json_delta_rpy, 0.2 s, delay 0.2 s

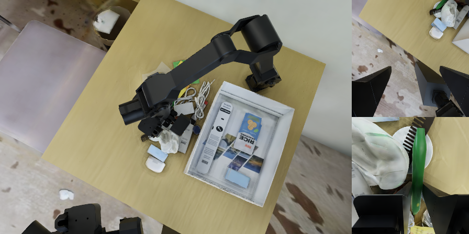R 253 -79 23, 0 0 -100, 98 -19 0, 14. L 235 239 223, 13 -20 -97, -83 -56 0, 86. Camera 140 68 774, 9 -21 -97, -91 -41 0

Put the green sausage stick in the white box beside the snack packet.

{"right": {"position": {"x": -8.5, "y": -1.7, "z": 31.7}, "rotation": {"roll": 0.1, "pitch": 0.8, "yaw": 0.4}, "grip": 0.09}}
